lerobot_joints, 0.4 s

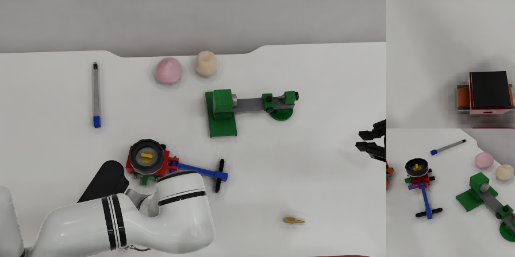R joints 16 63 -117 -72 122 58 -81, 359 -273 191, 30 59 -75, 89 -45 0, 16. L joints -50 -120 143 76 151 98 -317, 267 154 52, 15 34 -93, 86 -50 -4, 52. Camera 95 37 796, 45 -2 -90, -5 -100 0
{"right_j1.pos": 16.3, "right_j2.pos": 63.4, "right_j3.pos": -116.8, "right_j4.pos": -71.6, "right_j5.pos": 122.2, "right_j6.pos": 57.8, "right_j7.pos": -81.4, "right_grip.pos": 27, "left_j1.pos": -49.6, "left_j2.pos": -120.3, "left_j3.pos": 143.3, "left_j4.pos": 75.9, "left_j5.pos": 151.4, "left_j6.pos": 98.3, "left_j7.pos": -317.1, "left_grip.pos": 87}

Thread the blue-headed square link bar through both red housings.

{"right_j1.pos": 16.3, "right_j2.pos": 63.4, "right_j3.pos": -116.8, "right_j4.pos": -71.6, "right_j5.pos": 122.2, "right_j6.pos": 57.8, "right_j7.pos": -81.4, "right_grip.pos": 26, "left_j1.pos": -49.9, "left_j2.pos": -120.2, "left_j3.pos": 142.8, "left_j4.pos": 77.1, "left_j5.pos": 151.1, "left_j6.pos": 99.4, "left_j7.pos": -317.4, "left_grip.pos": 99}
